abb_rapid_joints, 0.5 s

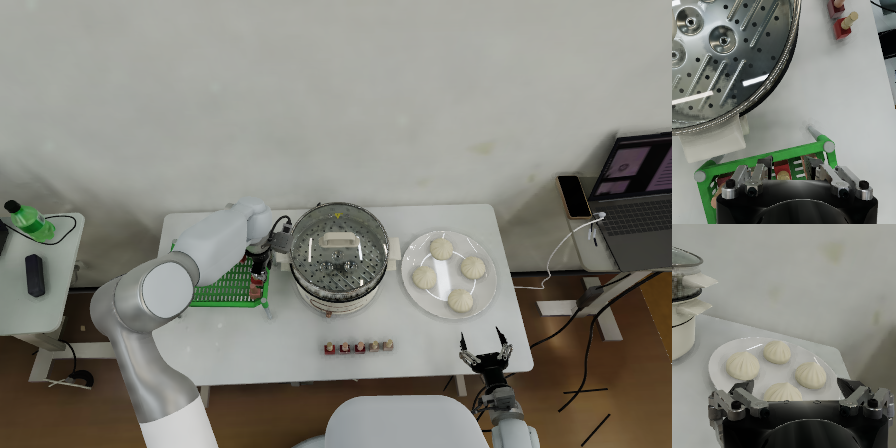R joints -107 69 50 118 12 -4 -7, 389 -383 174, 95 -2 -32, 7 -96 25, 90. L joints 123 72 -56 -75 -55 6 54, 554 203 221, 0 0 -100, -96 28 0, 38. Camera 76 37 1348, 49 -3 -87, -3 -100 1
T_ROB_R: MoveAbsJ [-106.6,69.4,50.2,117.6,12.2,-4.1,-7.2], vmax, fine, tool0;
T_ROB_R: g_MoveTo 90.4;
T_ROB_L: MoveAbsJ [122.5,71.9,-56.3,-75.0,-55.2,6.4,53.9], vmax, fine, tool0;
T_ROB_L: g_MoveTo 37.9;

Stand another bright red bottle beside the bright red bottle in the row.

T_ROB_L: MoveAbsJ [127.8,71.6,-55.2,-59.1,-51.4,-6.9,61.2], vmax, fine, tool0;
T_ROB_L: g_MoveTo 38.5;
